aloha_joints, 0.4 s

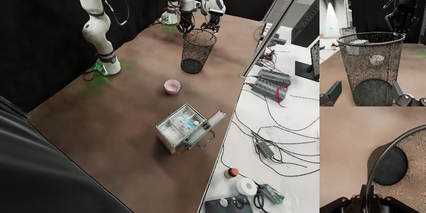R joints 23 7 18 -115 -6 126 -63, 461 -152 259, 8 2 -100, 96 28 9, 9. L joints -6 32 -19 -109 -95 120 141, 564 74 221, 2 -98 -18, -100 -2 0, 88. Camera 824 -1099 768, -30 49 -82, 85 53 1
[-0.106, 0.561, -0.326, -1.910, -1.661, 2.096, 2.466, 1.00, 0.399, 0.120, 0.307, -2.011, -0.101, 2.201, -1.105, 0.10]

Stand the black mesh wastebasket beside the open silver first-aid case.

[-0.106, 0.561, -0.326, -1.910, -1.661, 2.096, 2.466, 0.99, 0.399, 0.055, 0.310, -2.010, -0.102, 2.181, -1.105, 0.00]
